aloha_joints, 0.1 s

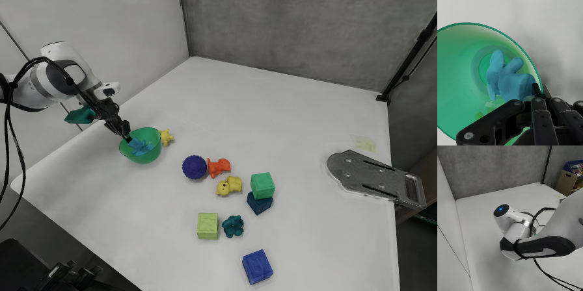R joints 53 63 -27 -82 11 129 30, 594 302 73, 1 -31 -95, 1 95 -31, 4. Camera 294 -259 584, 60 34 -73, 45 -89 -4
[0.925, 1.095, -0.469, -1.430, 0.191, 2.260, 0.528, 0.04]

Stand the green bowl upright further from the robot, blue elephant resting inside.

[0.892, 1.027, -0.420, -1.522, 0.235, 2.337, 0.469, 0.00]
